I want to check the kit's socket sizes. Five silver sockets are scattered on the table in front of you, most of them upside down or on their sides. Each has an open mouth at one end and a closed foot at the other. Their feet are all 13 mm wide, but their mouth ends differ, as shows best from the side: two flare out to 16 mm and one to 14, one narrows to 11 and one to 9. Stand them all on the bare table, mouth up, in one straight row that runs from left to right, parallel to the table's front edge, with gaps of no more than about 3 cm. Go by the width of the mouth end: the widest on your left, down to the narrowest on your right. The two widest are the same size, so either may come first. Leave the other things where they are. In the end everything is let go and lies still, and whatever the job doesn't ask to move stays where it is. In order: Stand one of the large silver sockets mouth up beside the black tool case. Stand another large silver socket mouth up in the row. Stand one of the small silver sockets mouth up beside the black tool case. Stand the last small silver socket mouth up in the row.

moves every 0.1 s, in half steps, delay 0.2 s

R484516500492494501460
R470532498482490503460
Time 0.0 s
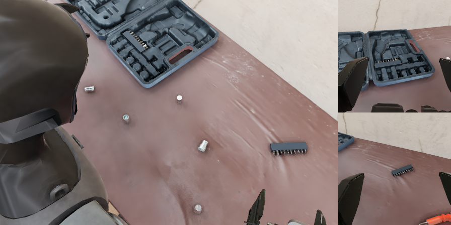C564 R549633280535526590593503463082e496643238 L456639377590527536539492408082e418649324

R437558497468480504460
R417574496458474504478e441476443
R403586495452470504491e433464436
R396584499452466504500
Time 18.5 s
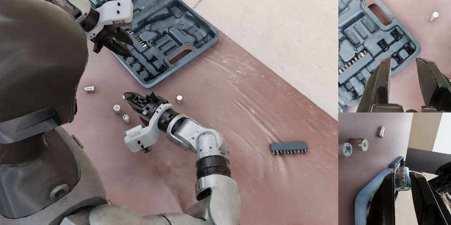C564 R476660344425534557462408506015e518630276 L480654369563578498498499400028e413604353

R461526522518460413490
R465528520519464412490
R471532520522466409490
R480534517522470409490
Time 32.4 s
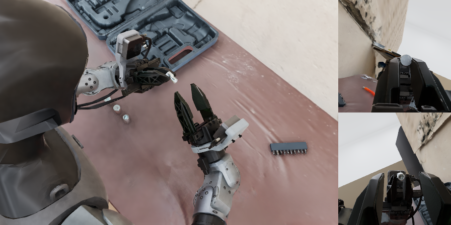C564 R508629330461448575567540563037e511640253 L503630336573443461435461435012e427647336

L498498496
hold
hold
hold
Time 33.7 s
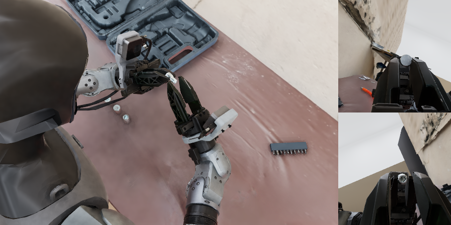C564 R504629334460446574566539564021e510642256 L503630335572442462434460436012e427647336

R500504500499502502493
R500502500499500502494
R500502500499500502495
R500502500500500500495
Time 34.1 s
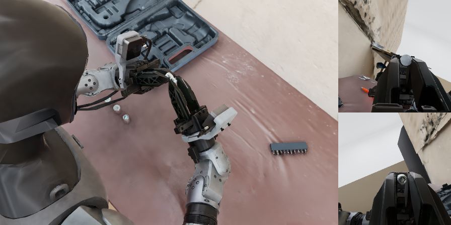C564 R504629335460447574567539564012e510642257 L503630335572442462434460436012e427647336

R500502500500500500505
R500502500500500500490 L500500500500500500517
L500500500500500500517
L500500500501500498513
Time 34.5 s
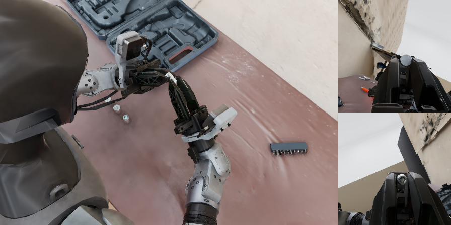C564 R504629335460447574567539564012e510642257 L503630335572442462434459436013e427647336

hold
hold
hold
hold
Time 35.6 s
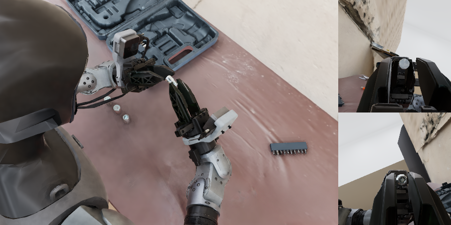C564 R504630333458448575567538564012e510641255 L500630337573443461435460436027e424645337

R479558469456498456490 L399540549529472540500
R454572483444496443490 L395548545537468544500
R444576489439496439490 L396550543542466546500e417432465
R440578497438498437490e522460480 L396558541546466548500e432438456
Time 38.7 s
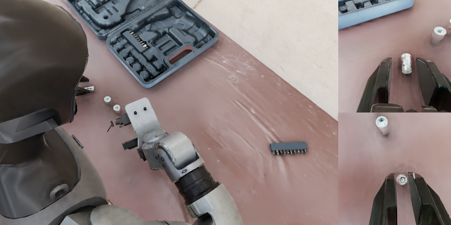C564 R488674325477583552592500540012e521631268 L453677359588545515517500401027e393626321

R496504502 L503506497
R497502500 L503504497
R496502502
R494502501 L503500497
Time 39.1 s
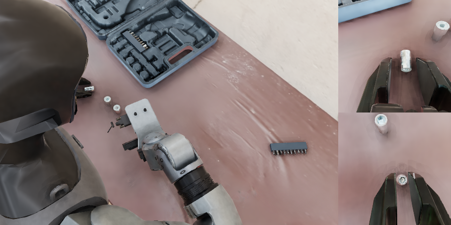C564 R488675325477583552592500540012e521631268 L453679359587546515517499401027e394628321

hold
hold
hold
hold
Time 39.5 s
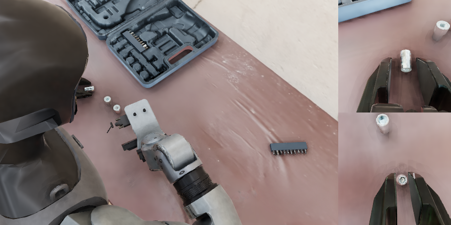C564 R488676325477582552592500540012e520631268 L453679358587546515517499401027e394628321

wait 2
R500504500
R500508500
R500506500
R501506498
R503506497
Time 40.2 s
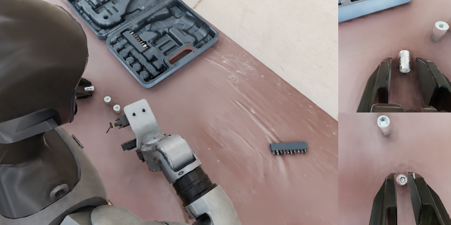C564 R487676325477582553591500541012e520632267 L453679358588546515517499401027e394628321

R503506497
R503506497
R503506497
R503506497
R503506497
R503506497
R504504495
R504506495
R503504497
R503504497
R504504495497502500516 L500500500500500500473
R501504496497500500516 L500500500500500500473
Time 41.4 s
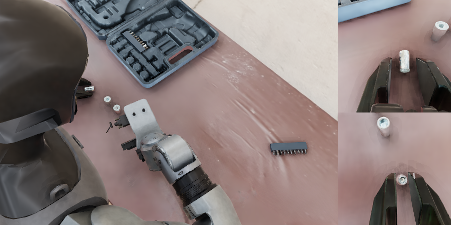C564 R487676326477582553591500541012e520632267 L453679358587546515517499401027e394628321

R501502496498500499513 L500500500500500500486
L500500500500500500490
L500500500500500500490
R499496502 L500500500500500500490
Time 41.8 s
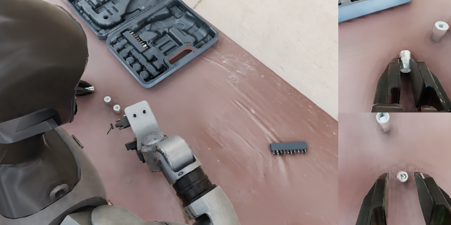C564 R487677325477583551592500540027e520632267 L453679358588546515517499401012e394628321

hold
hold
hold
R503490500 L500496500
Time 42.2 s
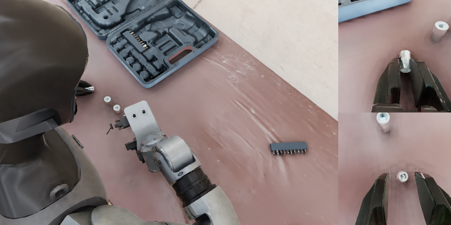C564 R487677325477582552591500540027e520632267 L453679358588546515517499401012e394628321

R503482497 L500492500
R505466488499504504500 L502482501
R510454482499506507500 L502474504
R520448470500514513500 L507464504492494494490
R527448458500520516500 L510460501485490490490
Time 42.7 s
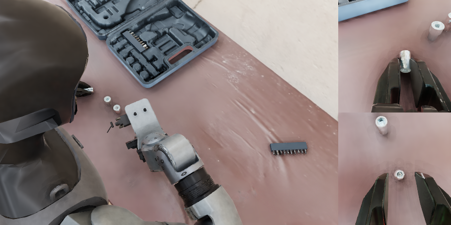C564 R489672324478582553592499539027e521631266 L453678357587547514516499401011e393626321

R535454451502524517500 L515460497472486484490
R538460451506522515500 L521462494463486482490
R543466452509518511500 L525466489456492484490
R543468455512514507500 L526470485453498487490
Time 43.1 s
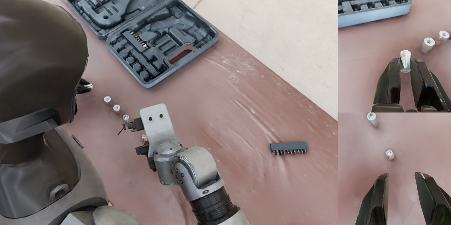C564 R497664315481581556597506525027e523626254 L455672356589543514523483404012e392622322

R549472457512508502500 L527474481454506490490
R553474458513504497500 L526476478454512493490
R556476458511496493500 L528480479459520497490
R556476461511492491500 L529482477460526498490
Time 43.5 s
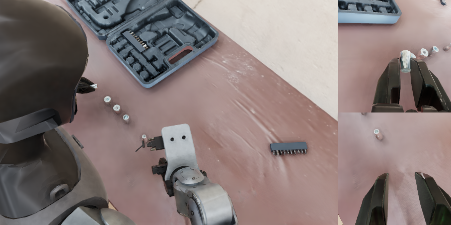C564 R505661304482579559598509518027e522617238 L459668352591541499519456412012e393620326

R558478462507486488500 L526488475465532505490
R562480460503482487500 L523492472467538509490
R560482462500476487500 L520494473474544512490e539504553
R556484464496472486500 L520496473480546515490e545508553
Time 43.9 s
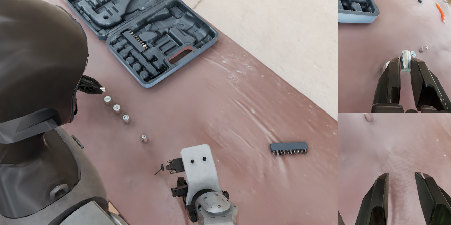C564 R512659296481579559597506523027e518606229 L464665349589539476504441419012e396619334

R546486473496476489500 L514502470491552521490
R536490478495482491500e498494499 L512506471498556524490
R522496487497490495500e497504497 L510510472505560528490
R515500492 L507512472513560532490
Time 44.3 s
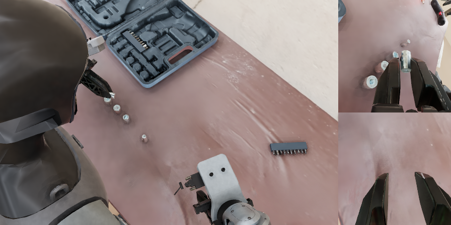C564 R520657290477581554593502537027e516598227 L470663344575540447484434427012e405620344

R508504494 L506514474523560532490
R508502496 L507516472530560533490
R507502495 L509516476540560531490
R507504495 L508516481548560530490
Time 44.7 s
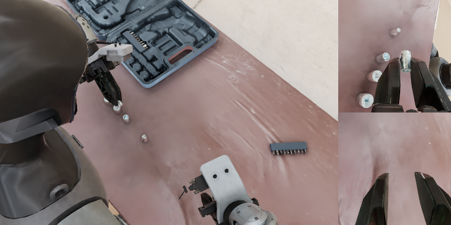C564 R521656290476582553591500541027e516598227 L475663338540557428464438430012e420621353

R505502497 L508516484555558528490
L512516486561556527490
L513518490569552526490
L514518496574548523490
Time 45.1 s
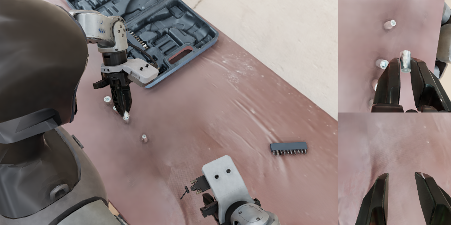C564 R522656289477582553592500540027e516598227 L478665333507578438447450431012e434620357

L514520502583544520490
L516522506587542518490
L503522505586536522490
L489524509583526522490
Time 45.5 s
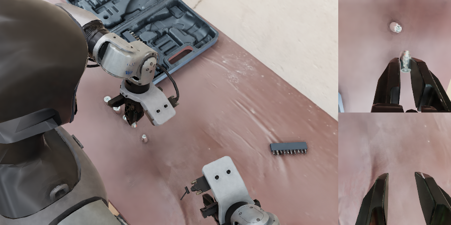C564 R522656289477582553592500540027e516598227 L484668330484598489425480437012e460614352

L485516511566514518490
L492506516551508511490
L499498517529500503490
L504494514514498499490e511482481
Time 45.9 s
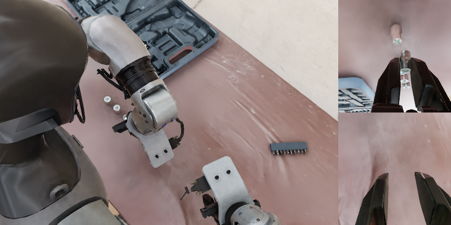C564 R522656289477582552592500540027e516598227 L482673329475591532416496446011e478607338

L508492509507496495490e504480495
L510492506504498495490
L507492504
L510492506
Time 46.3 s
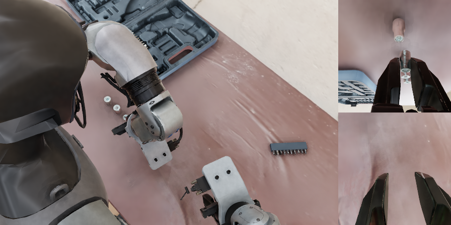C564 R522656289477582552592500540027e516598227 L481673330474589536416498445012e480606335

L510492506
L509496505
L506498502
L503498503
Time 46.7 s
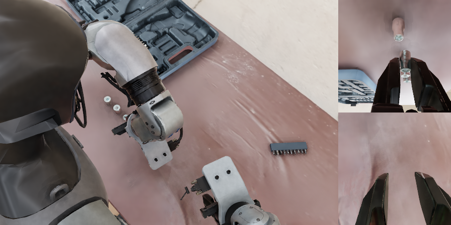C564 R522656289477582552592500540027e516598227 L482673330474589537417498445012e480606335

hold
hold
hold
hold
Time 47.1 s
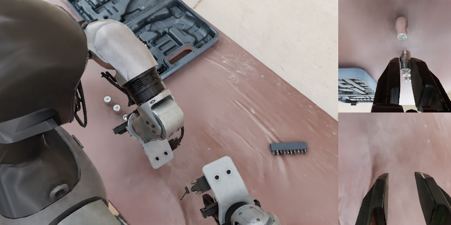C564 R522656289477582552592500540027e516598227 L482672331474589537417499445012e480606335

L499510502
L496520505
L498526506
L498524506e506498490
L499518504e507488485
L499514502
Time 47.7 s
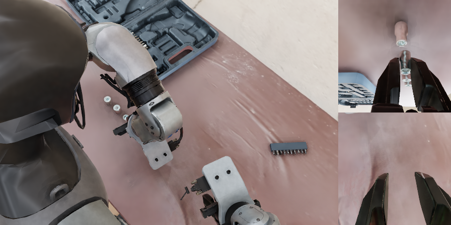C564 R522656289477582552592500540027e516598227 L482675331474589537417499444012e480607335

L493510499
L496504499
L496502499
L497502500
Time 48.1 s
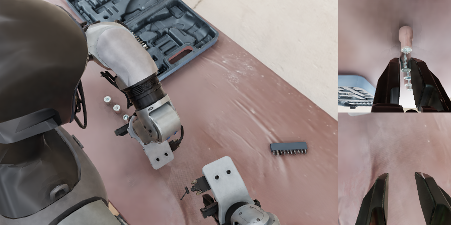C564 R522656289477582552592500540027e516598227 L482677332475590537417500444012e480606334

L497502500
hold
hold
hold
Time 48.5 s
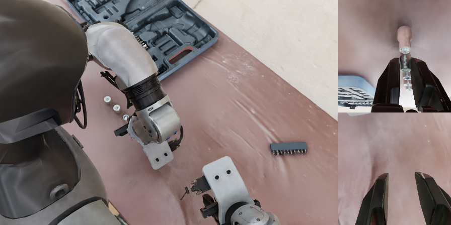C564 R522656289477582552592500540027e516598227 L482677332475589537417500444012e481606333

L500502500502500501517
L500502500502500501517
L500500500500500500513
hold
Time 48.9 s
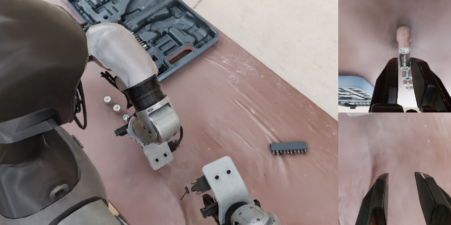C564 R522656289477582552592500540027e516598227 L482677331475589537417499445020e481606333

hold
hold
hold
hold
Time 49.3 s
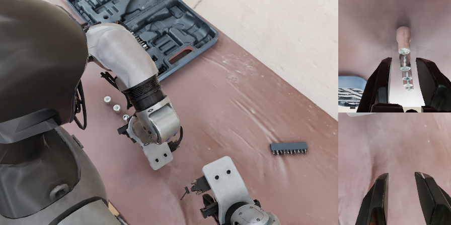C564 R522656289477582552592500540027e516598227 L482677332474589537417499444027e481606333

hold
L500480497
L500458497
L472432521
L446422543e461408540
L413434570e433412564
L394456583496504507500
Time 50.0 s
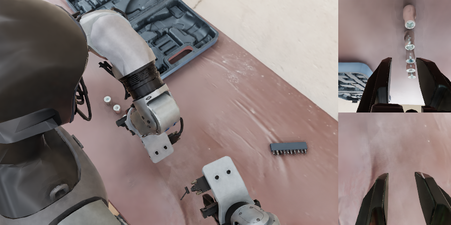C564 R522656289477582552592500540027e516598227 L481668335477589538417502444027e478599337

L381476596496504507500
L393478603502508504500
L400482604503510503500
L408486603503510503500
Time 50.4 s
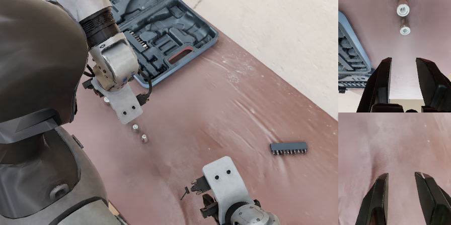C564 R522656289477582552592500540027e516598227 L463660351474590535419500441027e460588350

L429494576502512504500
L438502552498512509500
L461506525497508510500
L491496521506510505500
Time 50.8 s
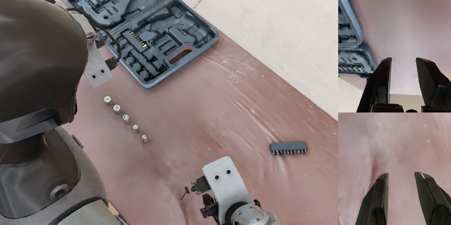C564 R522656289477582552592500540027e516598227 L449657367476590536419502441027e435584355

L505494509506510505500
L499500502502504504500
hold
hold
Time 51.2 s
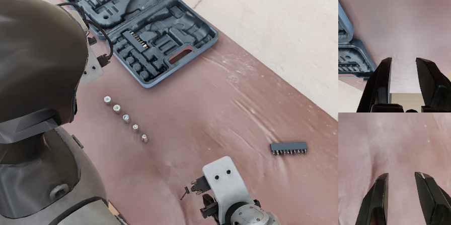C564 R522656289477582552592500540027e516598227 L445657370475589537418501443027e426588355

hold
hold
hold
hold
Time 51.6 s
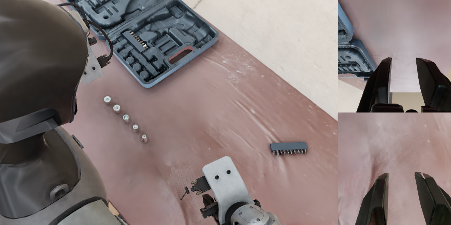C564 R522656289477582552592500540027e516598227 L445657370474589538417500444027e426588355

hold
hold
hold
hold
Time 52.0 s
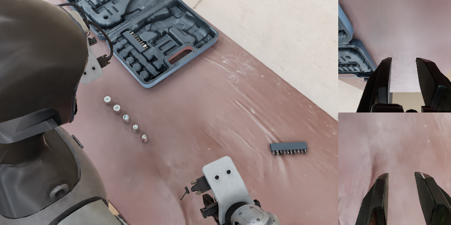C564 R522656289477582552592500540027e516598227 L445657370474589538417500444027e427588355

hold
hold
hold
hold
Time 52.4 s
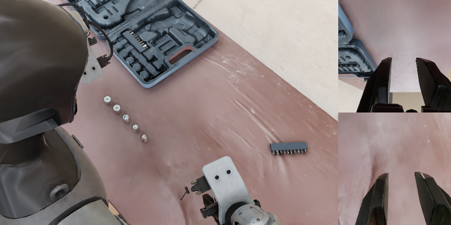C564 R522656289477582552592500540027e516598227 L445657370474589538417500444027e427588355

hold
hold
hold
hold
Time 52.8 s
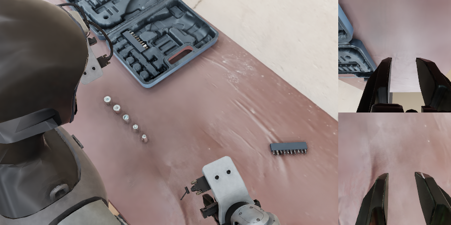C564 R522656289477582552592500540027e516598227 L445657370474589538417500444027e427588355

done
